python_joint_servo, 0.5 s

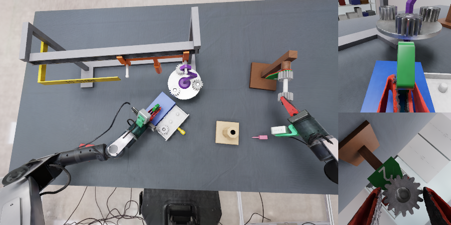R joints 4 94 -42 -109 -40 -34, 411 -369 175, 87 24 -43, 15 71 69, 41. L joints 8 136 -63 135 36 -94, 420 83 67, 72 -66 -24, -68 -74 -1, 10. Camera 304 -8 717, 15 7 -99, -2 -100 -7
right.servo_j([0.076, 1.646, -0.738, -1.899, -0.696, -0.598])
right.gripper.move(0.041)
left.servo_j([0.139, 2.370, -1.104, 2.356, 0.625, -1.640])
left.gripper.move(0.010)

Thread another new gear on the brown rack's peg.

right.servo_j([0.130, 1.691, -0.812, -1.840, -0.658, -0.622])
right.gripper.move(0.025)
left.gripper.move(0.000)
